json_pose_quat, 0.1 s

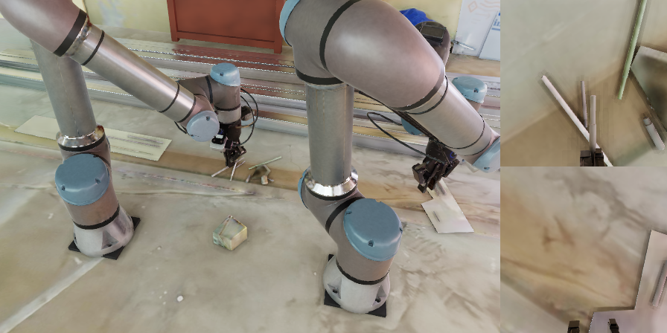R 310 -509 75, -1 -1 -100, 53 -85 0, 25. L 321 67 43, 0 0 -100, -56 -83 0, 5. Camera -533 -204 795, 74 18 -65, 23 -97 0
{"right": {"position": [0.310, -0.509, 0.075], "rotation": [0.002, 0.961, 0.278, -0.003], "gripper": 0.025}, "left": {"position": [0.321, 0.067, 0.043], "rotation": [0.001, 0.956, -0.292, -0.002], "gripper": 0.005}}

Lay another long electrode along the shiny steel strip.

{"right": {"rotation": [0.001, 0.961, 0.278, -0.004], "gripper": 0.024}, "left": {"position": [0.364, 0.151, 0.041], "rotation": [0.002, 0.997, -0.082, -0.002], "gripper": 0.000}}
